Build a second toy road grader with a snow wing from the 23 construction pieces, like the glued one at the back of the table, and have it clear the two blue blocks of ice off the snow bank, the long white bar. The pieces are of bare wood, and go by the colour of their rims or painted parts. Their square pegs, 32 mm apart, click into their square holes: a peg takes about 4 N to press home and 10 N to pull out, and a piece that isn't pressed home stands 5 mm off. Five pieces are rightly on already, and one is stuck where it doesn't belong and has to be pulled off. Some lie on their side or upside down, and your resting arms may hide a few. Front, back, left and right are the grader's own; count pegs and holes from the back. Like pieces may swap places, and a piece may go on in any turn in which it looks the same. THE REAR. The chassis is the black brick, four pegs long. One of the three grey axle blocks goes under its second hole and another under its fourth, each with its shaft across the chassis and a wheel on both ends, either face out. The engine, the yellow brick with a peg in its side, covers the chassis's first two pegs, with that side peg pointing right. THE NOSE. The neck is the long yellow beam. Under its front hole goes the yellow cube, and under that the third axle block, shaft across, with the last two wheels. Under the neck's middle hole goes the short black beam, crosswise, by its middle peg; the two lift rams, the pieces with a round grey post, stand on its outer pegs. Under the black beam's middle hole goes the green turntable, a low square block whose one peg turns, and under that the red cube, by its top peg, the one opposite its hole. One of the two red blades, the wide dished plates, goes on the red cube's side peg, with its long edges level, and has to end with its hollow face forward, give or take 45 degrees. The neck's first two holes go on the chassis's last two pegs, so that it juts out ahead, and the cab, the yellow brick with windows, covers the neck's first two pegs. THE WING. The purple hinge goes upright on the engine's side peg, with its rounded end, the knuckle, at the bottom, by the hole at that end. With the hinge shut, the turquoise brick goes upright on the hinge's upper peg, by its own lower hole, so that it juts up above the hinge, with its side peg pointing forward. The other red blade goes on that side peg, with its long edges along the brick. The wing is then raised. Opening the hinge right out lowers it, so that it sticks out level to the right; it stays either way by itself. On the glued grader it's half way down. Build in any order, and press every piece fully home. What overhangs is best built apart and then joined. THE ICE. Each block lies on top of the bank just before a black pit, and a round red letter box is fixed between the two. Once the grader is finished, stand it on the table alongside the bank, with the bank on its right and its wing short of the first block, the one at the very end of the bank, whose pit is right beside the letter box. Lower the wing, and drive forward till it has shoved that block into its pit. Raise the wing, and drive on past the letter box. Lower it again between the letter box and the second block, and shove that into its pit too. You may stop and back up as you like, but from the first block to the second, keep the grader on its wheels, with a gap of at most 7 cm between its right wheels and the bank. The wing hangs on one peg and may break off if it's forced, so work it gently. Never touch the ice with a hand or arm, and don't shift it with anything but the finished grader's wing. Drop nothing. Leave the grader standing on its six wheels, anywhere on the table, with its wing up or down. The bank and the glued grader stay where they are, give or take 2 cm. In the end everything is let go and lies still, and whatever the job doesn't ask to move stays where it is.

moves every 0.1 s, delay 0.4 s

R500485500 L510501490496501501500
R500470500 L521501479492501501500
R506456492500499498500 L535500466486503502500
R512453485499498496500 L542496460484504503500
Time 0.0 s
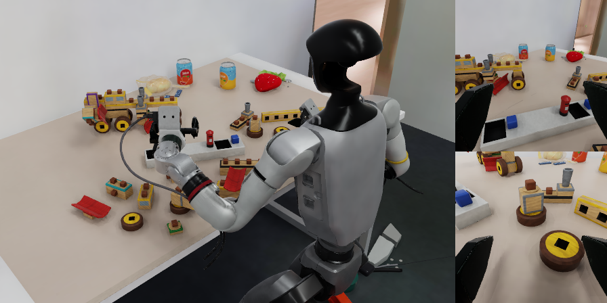C533 R540679558416521549551503586084e606670499 L468644512504494600600499496083e499661437

R525464467496496492500 L546497458480504503500
R534477455494494488500 L546497458478504503500
R537482455494492485500 L539498463476505503500
R535480462495491483500 L530499468475504503500
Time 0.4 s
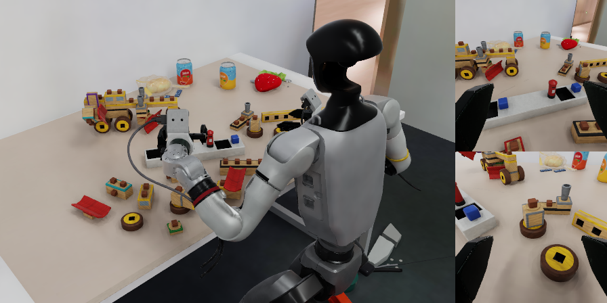C533 R541669557415522548550503587084e609668501 L476646504506507600600499494083e501660428

R527482478494491483500e528458520 L518500478477503502500
R521485490493492483500e527448523 L511502484480502501500
R512486501493495489500 L504502491485500500500
R507486507495498494500 L501502494489499499500e497473493
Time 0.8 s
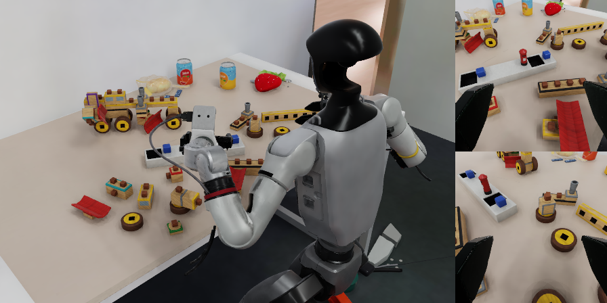C533 R552659543416537539543501590084e617661501 L491645490511534593599501488083e503652417

R504492507496500497500 L498501496494499498500e501481492
R503496506e503489502 L498498499
R503498505 L496494501
R502497505 L496497500
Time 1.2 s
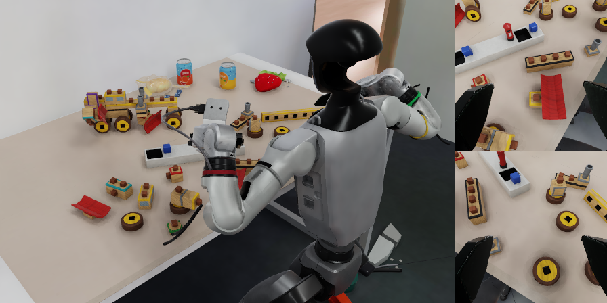C533 R558654538421555527532499595084e625646509 L496645485513555582598502483083e498642415

R502496506 L496498500
R502497506 L495498500
R502498504 L496499500
R501499503 L498499500
